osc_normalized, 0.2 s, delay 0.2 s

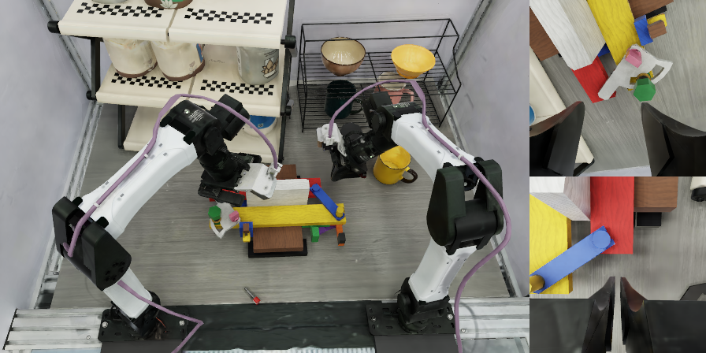R 324 -151 127, -1 70 -71, 100 1 0, 5. L 246 102 208, -1 -32 -95, -91 39 -12, 59. Camera -193 21 953, 53 0 -85, -2 -100 -1

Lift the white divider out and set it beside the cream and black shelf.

[0.002, -0.001, 0.000, 0.001, -0.004, -0.001, 0.90, 0.043, -0.073, -0.046, -0.160, 0.092, 0.125, -0.13]
